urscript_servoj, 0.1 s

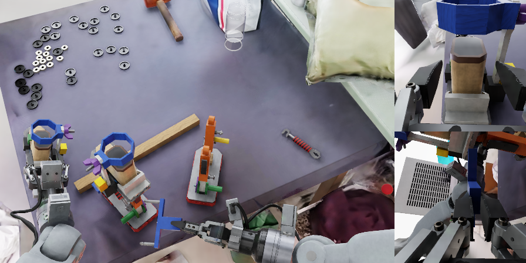R joints -37 26 -48 113 124 17 -22, 407 -36 198, 66 74 -12, 9 -23 -97, 11. L joints 9 -62 62 -57 -51 -14 -38, 766 192 101, 99 -6 -16, -12 -91 -39, 62. Camera 107 52 1030, 50 -23 -84, -42 -91 0
servoj([-0.6471, 0.4592, -0.8448, 1.9746, 2.1563, 0.2894, -0.3804]) # right
rq_move(226) # right
servoj([0.1653, -1.0903, 1.0870, -0.9940, -0.8932, -0.2454, -0.6628]) # left
rq_move(94) # left

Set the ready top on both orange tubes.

rq_move(255) # right
servoj([0.1697, -1.1166, 1.0856, -0.9326, -0.8987, -0.2599, -0.6423]) # left
